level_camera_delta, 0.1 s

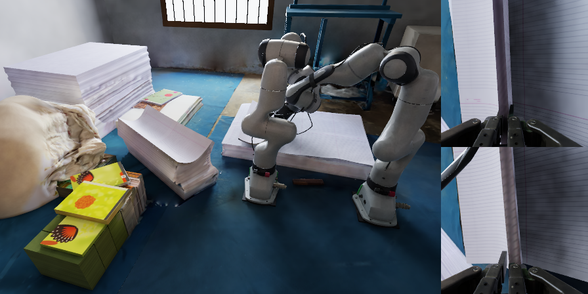R 282 735 1294, -51 85 15, 81 53 -26, 7. L 340 745 1518, -51 85 14, 81 53 -26, 8. Camera 938, 0 56 83, 100 1 0

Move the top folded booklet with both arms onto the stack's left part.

R492523508502498500493 L497514506502499500492
